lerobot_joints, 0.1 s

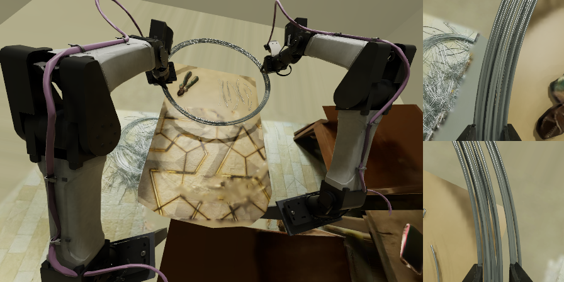R joints -6 139 119 -34 -6 -10, 612 -349 97, 60 5 -80, 11 -99 1, 16. L joints -21 139 119 -35 -16 -23, 580 134 97, 62 6 -79, 11 -99 1, 16. Camera 60 79 504, 44 -19 -88, -21 -97 11
{"right_j1.pos": -5.6, "right_j2.pos": 138.7, "right_j3.pos": 119.3, "right_j4.pos": -34.1, "right_j5.pos": -6.5, "right_j6.pos": -9.9, "right_grip.pos": 18, "left_j1.pos": -21.0, "left_j2.pos": 139.0, "left_j3.pos": 119.0, "left_j4.pos": -35.2, "left_j5.pos": -16.1, "left_j6.pos": -22.6, "left_grip.pos": 18}

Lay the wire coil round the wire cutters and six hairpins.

{"right_j1.pos": -6.2, "right_j2.pos": 144.6, "right_j3.pos": 124.5, "right_j4.pos": -37.5, "right_j5.pos": -8.0, "right_j6.pos": -8.9, "right_grip.pos": 0, "left_j1.pos": -20.9, "left_j2.pos": 144.1, "left_j3.pos": 125.1, "left_j4.pos": -39.9, "left_j5.pos": -12.1, "left_j6.pos": -23.2, "left_grip.pos": 0}
